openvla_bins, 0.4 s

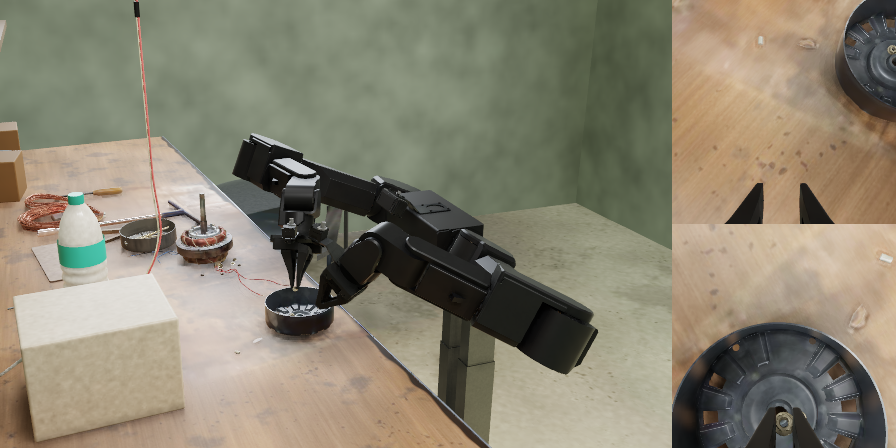R -81 116 1573, -6 99 -14, -99 -4 14, 8. L -20 136 1402, -55 61 57, 51 -29 81, 18. Base. Camera 750, 0 -94 -34

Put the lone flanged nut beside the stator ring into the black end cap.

129 131 123 126 129 128 0 128 128 128 128 128 128 46 128 128 128
